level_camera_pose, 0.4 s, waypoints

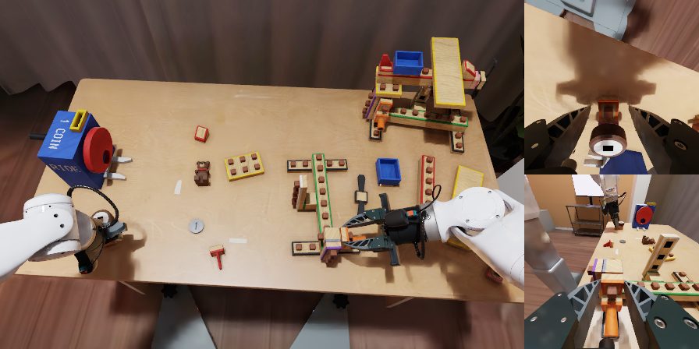R 180 725 237, -87 49 1, -1 -3 100, 30. L -371 805 261, -7 97 24, -97 0 -26, 58. Camera 829, 0 88 47, 100 0 0
R545681309413549501499497600030 L407701315493597524403500474058

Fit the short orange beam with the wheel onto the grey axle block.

R545681309413549501499496600000 L407703316493597525403500474019
